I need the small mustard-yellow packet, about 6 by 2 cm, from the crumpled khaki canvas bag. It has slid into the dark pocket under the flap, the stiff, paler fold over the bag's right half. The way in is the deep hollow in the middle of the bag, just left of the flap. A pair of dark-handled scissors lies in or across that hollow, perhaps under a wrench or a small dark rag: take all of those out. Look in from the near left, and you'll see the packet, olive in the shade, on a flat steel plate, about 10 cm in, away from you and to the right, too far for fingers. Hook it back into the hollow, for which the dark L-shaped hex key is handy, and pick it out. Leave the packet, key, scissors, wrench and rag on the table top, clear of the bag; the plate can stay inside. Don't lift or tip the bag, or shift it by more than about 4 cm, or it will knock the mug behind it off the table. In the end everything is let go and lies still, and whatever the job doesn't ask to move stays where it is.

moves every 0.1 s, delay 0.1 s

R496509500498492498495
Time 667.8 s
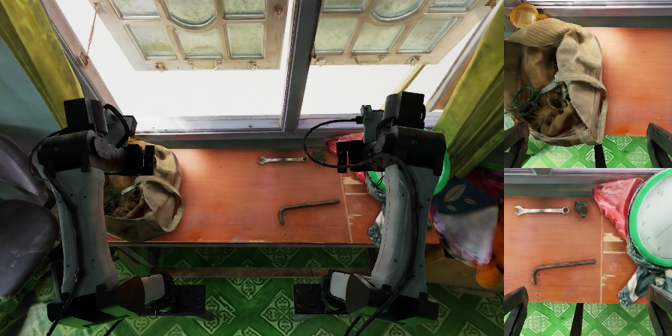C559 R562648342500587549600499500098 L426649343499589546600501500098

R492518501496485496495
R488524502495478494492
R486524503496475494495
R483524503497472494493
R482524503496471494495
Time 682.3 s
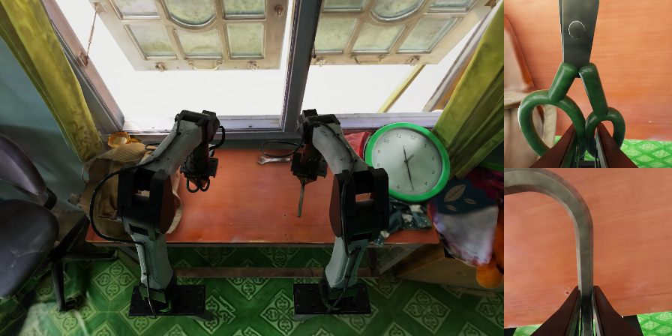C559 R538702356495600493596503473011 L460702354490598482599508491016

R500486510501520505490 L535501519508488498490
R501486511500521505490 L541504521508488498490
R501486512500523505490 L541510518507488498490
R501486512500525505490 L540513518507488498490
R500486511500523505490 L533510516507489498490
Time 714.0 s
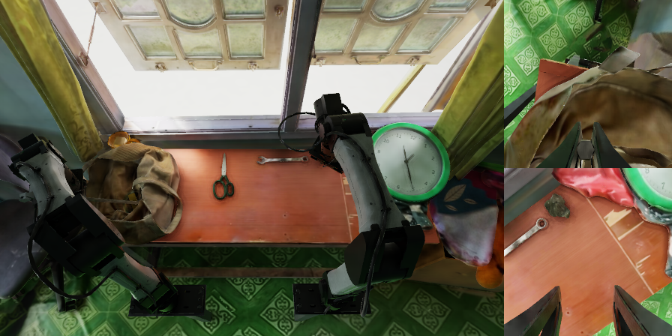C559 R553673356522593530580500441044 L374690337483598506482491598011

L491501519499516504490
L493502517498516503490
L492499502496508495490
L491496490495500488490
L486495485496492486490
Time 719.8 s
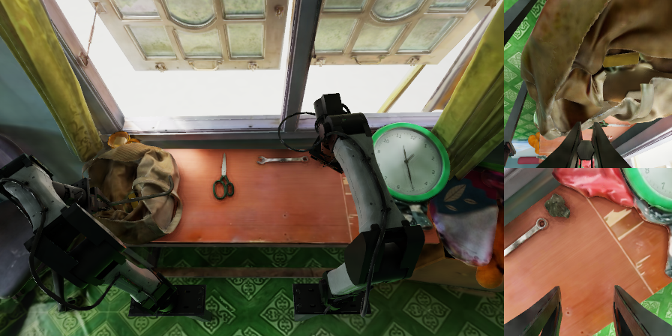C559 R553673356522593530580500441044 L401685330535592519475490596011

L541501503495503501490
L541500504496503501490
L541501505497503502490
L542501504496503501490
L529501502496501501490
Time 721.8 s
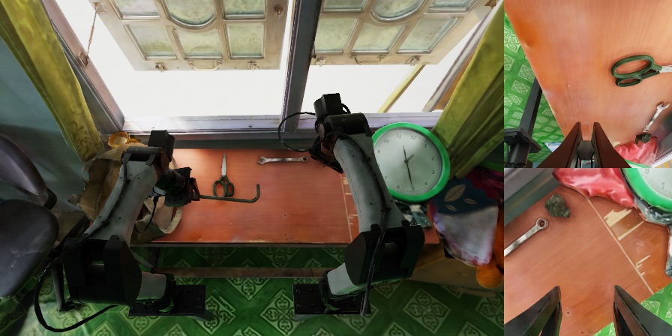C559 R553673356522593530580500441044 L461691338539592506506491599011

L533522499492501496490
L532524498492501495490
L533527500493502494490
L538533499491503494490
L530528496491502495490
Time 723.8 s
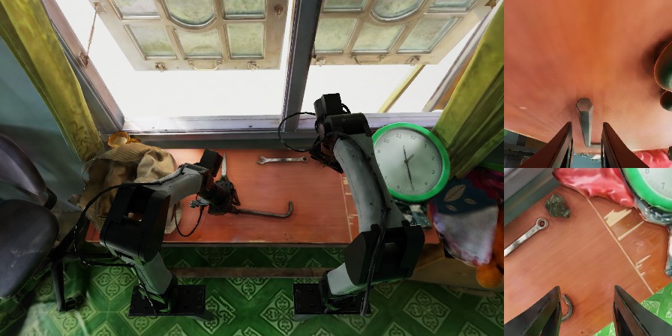C559 R553673356522593530580500441044 L485718338552585492516500599025

L484464512504499505500
L486457520508500503500
L490474511505500502500
L493493504501500503500
L495503499498500503500
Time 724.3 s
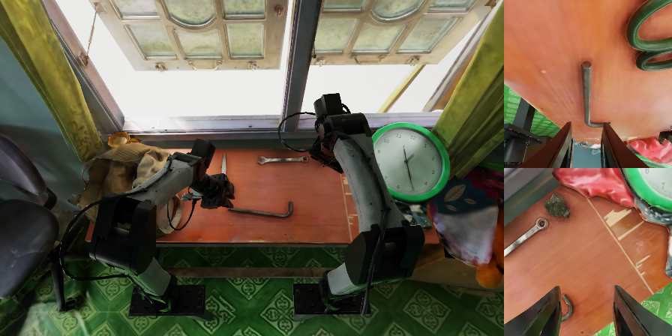C559 R553673356522593530580500441044 L482707340552585495515496599025

L495506497497500503500
L496507496497500502500
L496508495496500502500
L496508495496500502500
L496507495496499503500
L495508496496499503500
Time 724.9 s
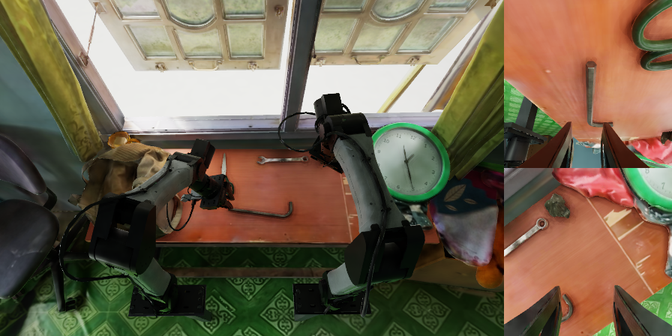C559 R553673356522593530580500441044 L482707339552585494516497599025

L495508496497499503500
L496508496497499503500
L496507497497499503500
L496506498497499502500
L496506498497500502500
L496506498497500502500
L496506498497499502500
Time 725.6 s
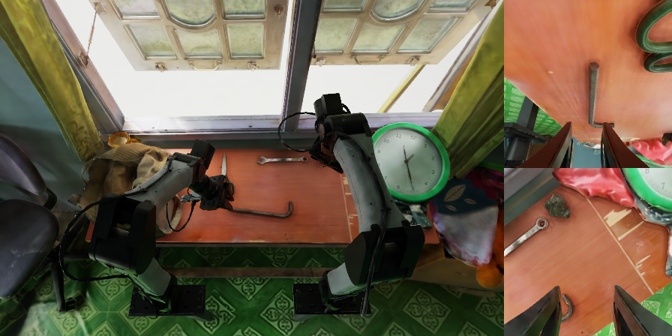C559 R553673356522593530580500441044 L481707338552585493516499599025

L497506499498499502500
L497506498498499503500
L496506498497499503500
L496506497497500503500
L497506498498500502500
L497506499498499502500
L497506498498499503500
L496506498497499503500
L496506497497500503500
L497506499498500502500
L497506499498499502500
L497506498498499503500
L496506498497499503500
L496506498497500503500
L497506499498500502500
L492489500499502503500
L488471501500505503500
L477465508504510505500
L469466516509514506505
L469480513509514507505
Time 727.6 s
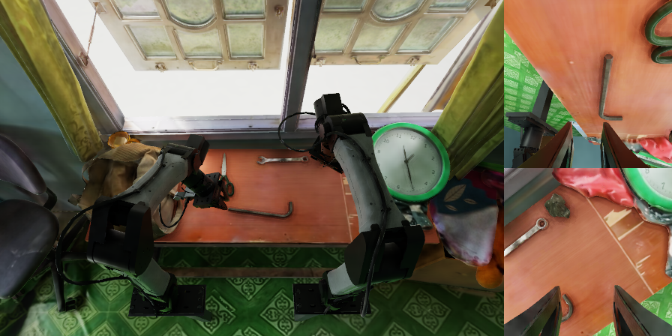C559 R553673356522593530580500441044 L475697336549586486521503598028

L464488512509517509500
L459491510508520511500
L464494511507517511500
L461498511507519512500
L457500509505520513500
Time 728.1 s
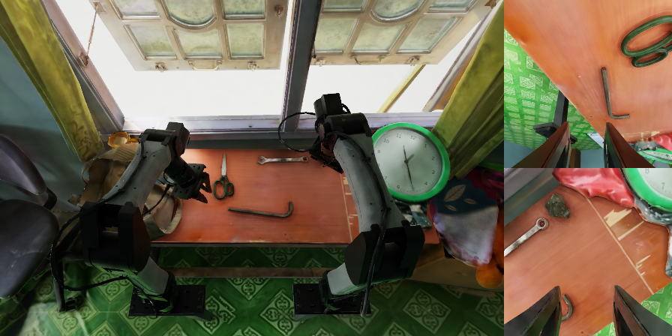C559 R553673356522593530580500441044 L463690338540591487539497592030

L461502509504517512500
L459503509505518512500
L456503508504520512500
L461503508503517511500
L458503508504519512500
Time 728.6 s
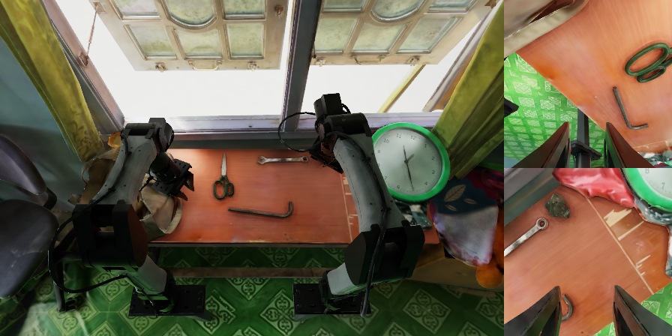C559 R553673356522593530580500441044 L449688340528595488556494583030

L455503507504520512500
L460503506503517511500
L458503506504518511500
L455502506505520512500
L460501506504517511500
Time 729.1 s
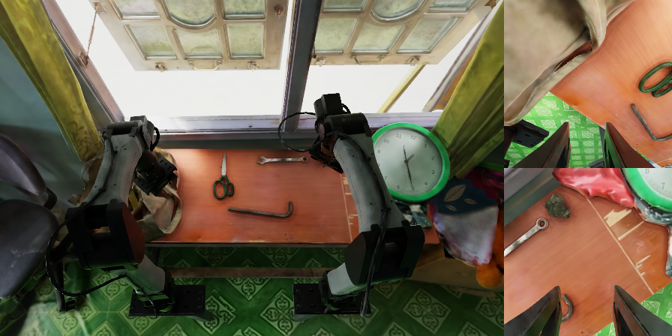C559 R553673356522593530580500441044 L435689340518598490571494570030

L458501507505519511500
L454501509507520511500
L460500507506517509500
L459502505506519509500
L457505505508521510500
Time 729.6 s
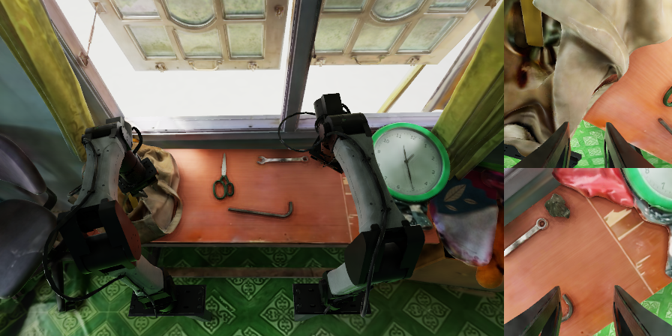C559 R553673356522593530580500441044 L421689343510599497583493555030

L464505502505517509500
L466513497503518508500
L466520499505520508500
L470519497503516507500
L479521496501515505500
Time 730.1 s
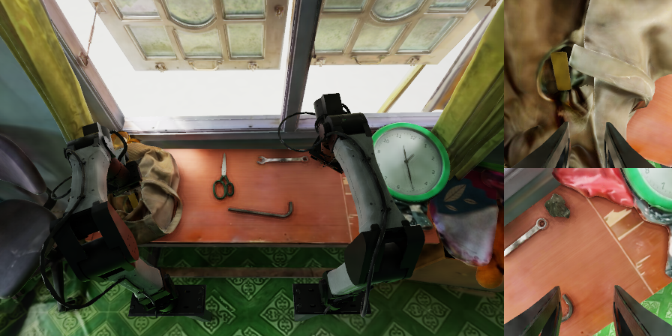C559 R553673356522593530580500441044 L407694345503600509593493537030

L483522499501512505500
L485524498500510504500
L488521497499508503500
L491519497498506502500
L494518498497504502500
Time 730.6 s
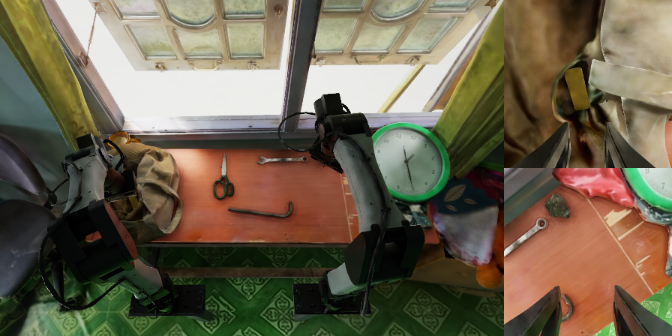C559 R553673356522593530580500441044 L403701345500599514597496526030

L496517498497502501500
L496518498497501501500
L496518498496501500500
L496519498496501500500
L496519498496501500500
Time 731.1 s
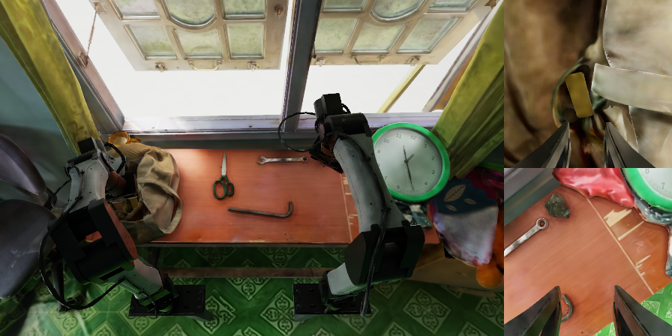C559 R553673356522593530580500441044 L402703346499599516597497523030

L497518497495500500500
L497516496495500499500
L497514497495500500500
L497514497496500500500
L497513497496500500500
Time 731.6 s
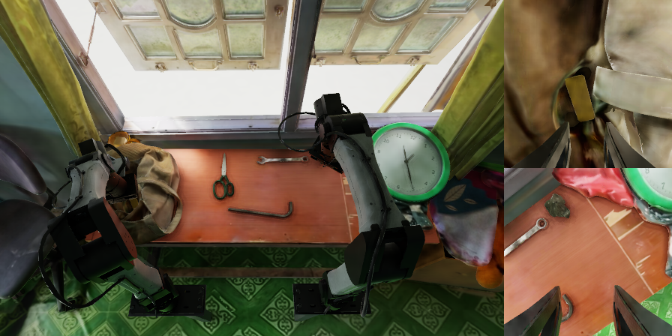C559 R553673356522593530580500441044 L402705346499599516597497523030

L497513497495500500500
L497512497495500500500
L497512497495499500500
L497512497495499500500
L497512497495500500500
L497512497495500500500
L497512497495499500500
L497512497495499500500
L497512497495499500500
L497512497495499500500
L497512497495499500500
L497509498496500500500
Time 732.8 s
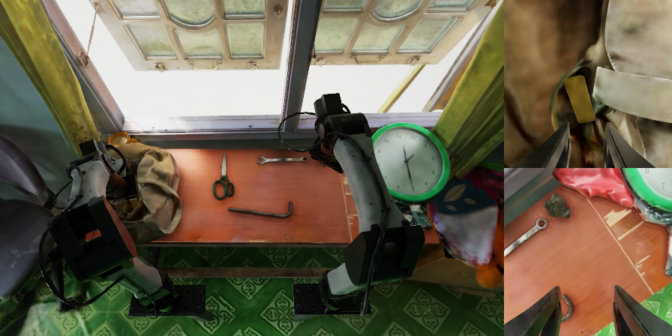C559 R553673356522593530580500441044 L402707345501599513597496523030

L497504498
L497501499
L497500499
L497500500
L497500500
L498500500
L498500500
L498499500
L497508498500500499500
L496516496499501497500
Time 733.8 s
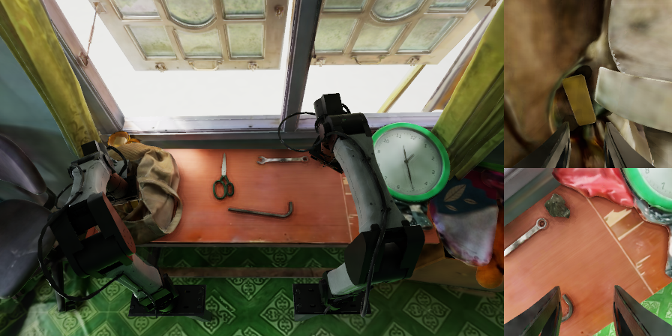C559 R553673356522593530580500441044 L402708345501599512597496523030

L497515496499501497500
L501515496498501496500
L502512500500502497500
L503513501
L504514501
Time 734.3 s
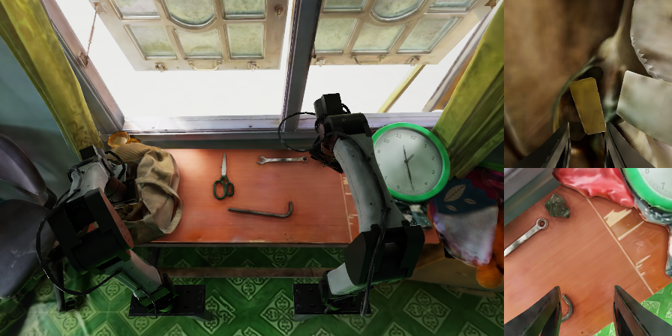C559 R553673356522593530580500441044 L400714344502599511597495523030

L505513501
L506512501
L506509501
L506510501
L507513501
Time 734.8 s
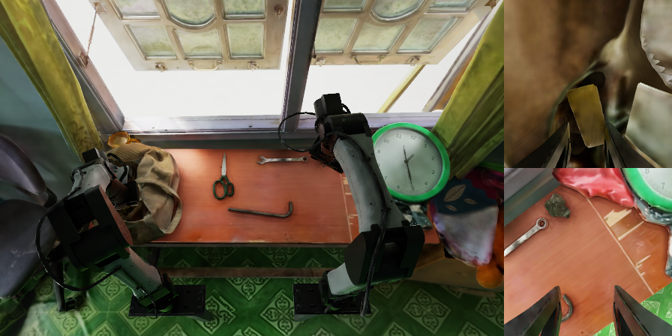C559 R553673356522593530580500441044 L400716345503599511597495523030

L507513501
L505513499
L502511496
L502511495
L503508496
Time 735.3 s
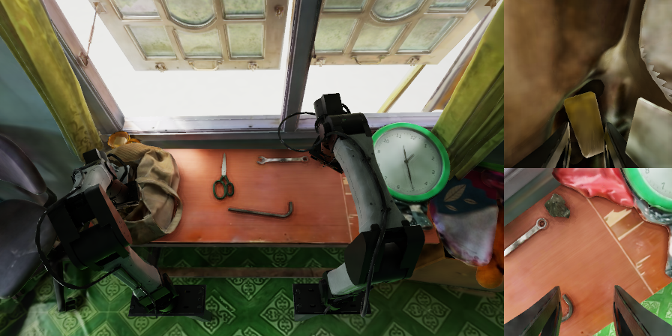C559 R553673356522593530580500441044 L400717346503599513597494523030

L504508496
L504508496
L504508496
L504508496
L504508496
L504507496
L503507496
L503506496
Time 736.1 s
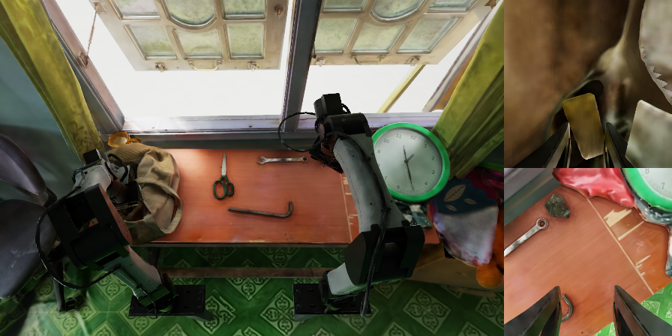C559 R553673356522593530580500441044 L400718346504599513597494522029

L502506496
L502506496498500500495
L502505496498500500495
L502504495498500500494
L501504495498500500494
L501504495498500500495
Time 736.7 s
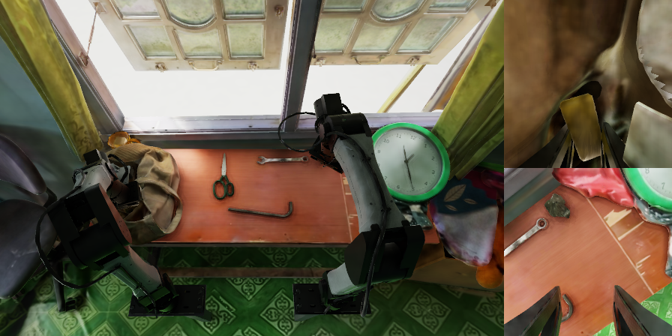C559 R553673356522593530580500441044 L400718346504599513597493522024

L500500500500500500494
L500500500500500500495
L500499500500500500495
L500499500500500500507
hold
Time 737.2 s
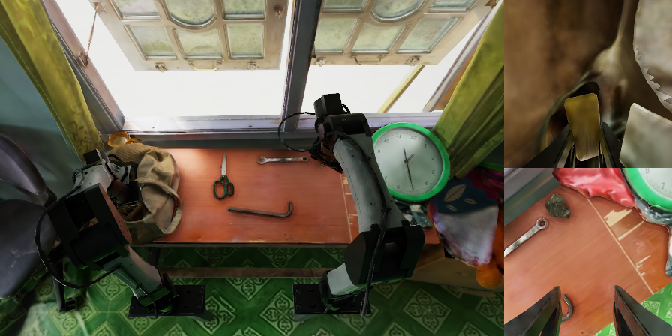C559 R553673356522593530580500441044 L401718346505599514597492522022

L496482502502500502500
L492466505504500504500
L489459507504500505500
L485454510505499506500
L481453511506499507500
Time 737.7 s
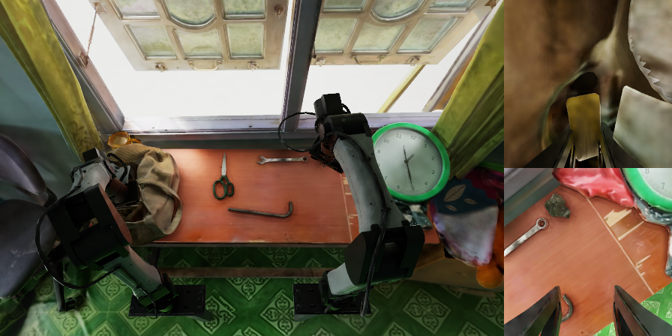C559 R553673356522593530580500441044 L401714345506599509597492522021

L480455510505499507500
L483453508507499506500
L485450508509499506500
L492446507510500505500
L498442509512502504500
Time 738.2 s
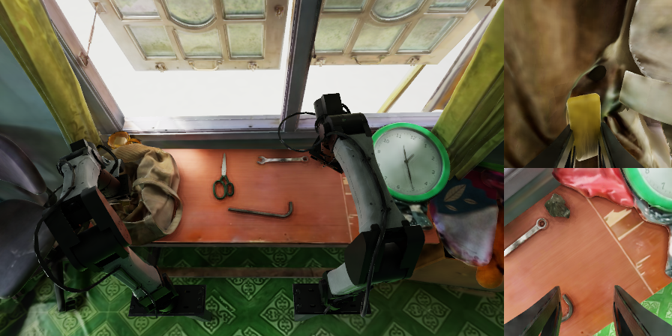C559 R553673356522593530580500441044 L398703344505600508597494524021

L501437509512503504500
L504435509511503503500
L517449507508503502500
L530466504506504500500
L541478500503504498500
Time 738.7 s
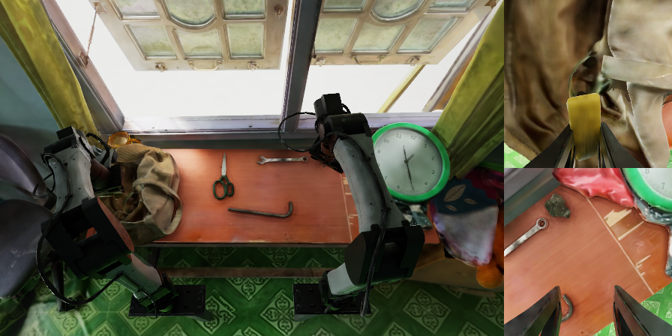C559 R553673356522593530580500441044 L401691344505599510598493520021

L532482499503502498500
L534484496502502497500
L539484496502502497500
L544483496502503497500
L546484495503503497500
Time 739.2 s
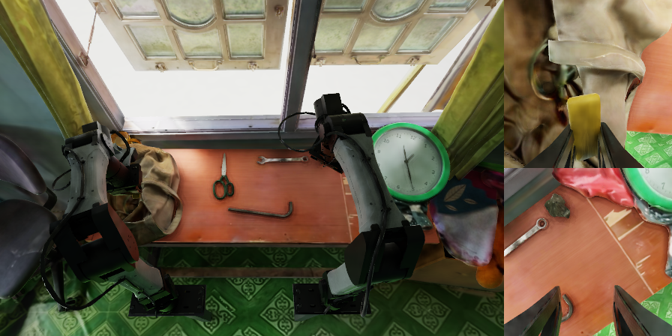C559 R553673356522593530580500441044 L416690343509599504599490513021

L545487493503503497500
L546489492502503496500
L546493493503503496500
L545497494504503495500
L544499495504502495500
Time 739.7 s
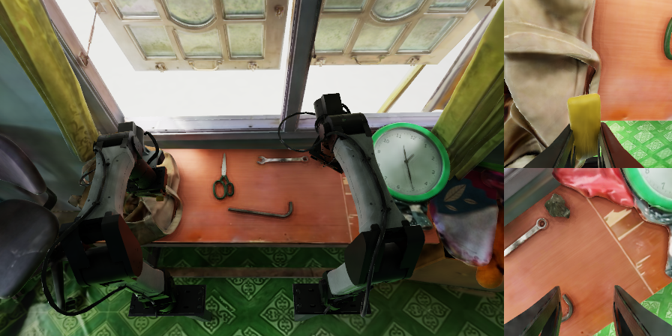C559 R553673356522593530580500441044 L434692340513599499599487504021

L542501496504502495500
L542504494504502495500
L541506492503502495500
L538509491502502495500
L536513492501501496500
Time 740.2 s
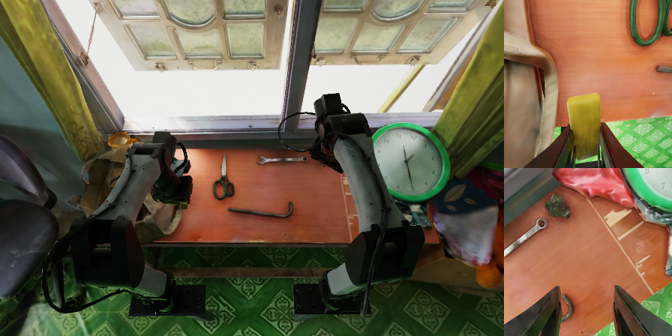C559 R553673356522593530580500441044 L450700337516599497599484496021

L534516492499501496500
L526511494499500496500
L524516495499500496500
L525522495500500497500
L523520494500501497500
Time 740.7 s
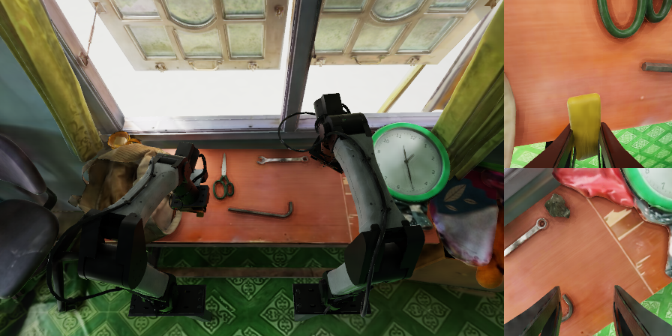C559 R553673356522593530580500441044 L461711334518598494598482492021

L515520495
L509520500501498497500
L506518500
L506514499
L506505501500499498517
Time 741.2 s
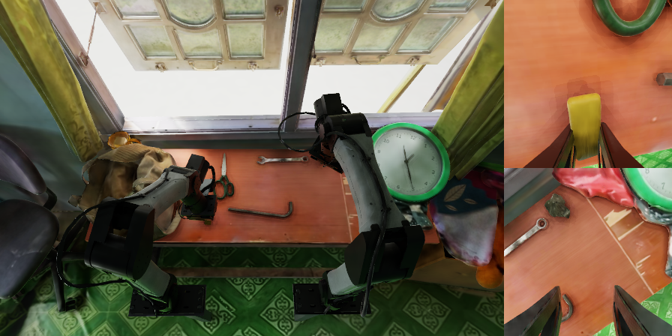C559 R553673356522593530580500441044 L462721333519598493598481493021

L506498502501499498517
L504498502501500499509
L500500503
L500500503
L500500503
L497477509504499501500
L494455515508499500500
